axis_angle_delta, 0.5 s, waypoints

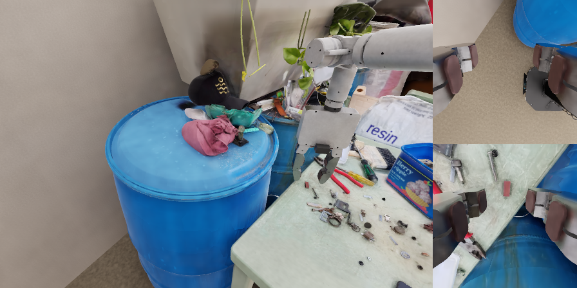R 628 -348 35, 1 0 -100, 23 97 0, 76. L 267 511 272, 30 -2 -96, 0 -100 2, 102. Base. Camera 56 -1 578, 83 0 -56, 0 -100 0

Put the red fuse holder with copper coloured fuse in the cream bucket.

right position: -0.2 0.1 -0.9; rotation: -0.04 0.21 -0.98 1.6; gripper: 5.0
left position: 0.0 0.0 0.0; rotation: -0.13 -0.95 0.27 0.1
base: 0.0 0.0 0.0
